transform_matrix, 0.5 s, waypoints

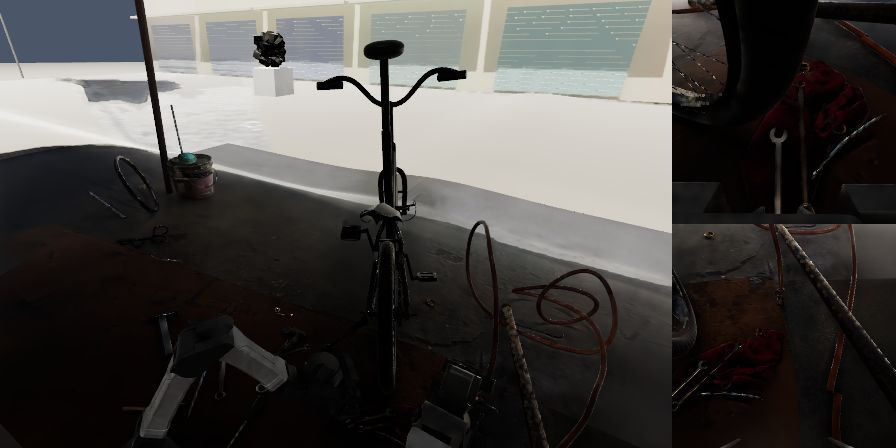R 329 -314 294, 72 -3 -70, -3 -100 1, 73. L 402 -40 90, 61 -57 -55, -68 -74 1, 30. Camera -185 -366 1010, 75 49 -45, 55 -84 0
right matrix: 0.696 -0.035 0.717 0.329 -0.016 -0.999 -0.033 -0.314 0.717 0.012 -0.697 0.294; gripper: 0.073
left matrix: 0.407 -0.677 0.614 0.402 -0.367 -0.736 -0.568 -0.040 0.836 0.006 -0.548 0.090; gripper: 0.030

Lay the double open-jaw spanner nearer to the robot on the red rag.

right matrix: 0.698 -0.035 0.715 0.329 -0.017 -0.999 -0.033 -0.314 0.716 0.011 -0.698 0.293
left matrix: 0.401 -0.675 0.619 0.376 -0.361 -0.738 -0.571 -0.016 0.842 0.005 -0.539 0.108; gripper: 0.029
